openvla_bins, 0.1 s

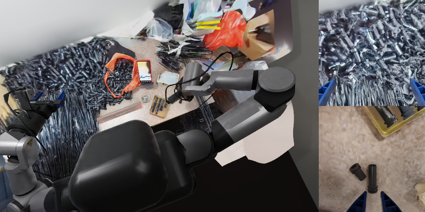R 138 -68 839, 0 15 99, -58 -81 12, 18. L -516 -58 663, -5 -71 71, 100 -6 1, 102. Camera 875, -1 -16 -99

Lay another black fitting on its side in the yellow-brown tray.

128 129 135 128 128 128 46 128 128 128 128 128 128 255
